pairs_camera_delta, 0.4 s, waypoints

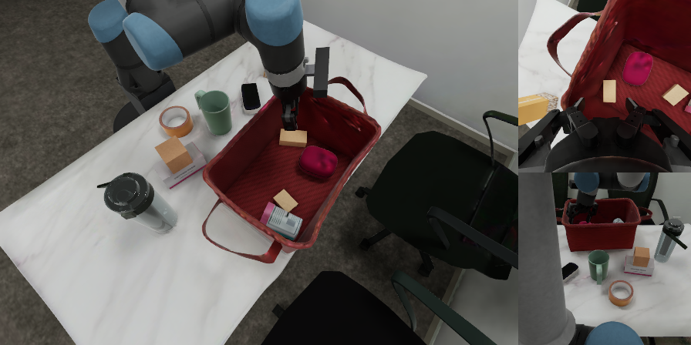R 89 -155 586, 24 25 94, -11 97 -23, 82. Camera 603, -1 -45 -89

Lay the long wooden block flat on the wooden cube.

position x=+0 y=+6 z=+12 rotation rx=+0.1 ry=-0.1 rz=+0.0 grip=+1
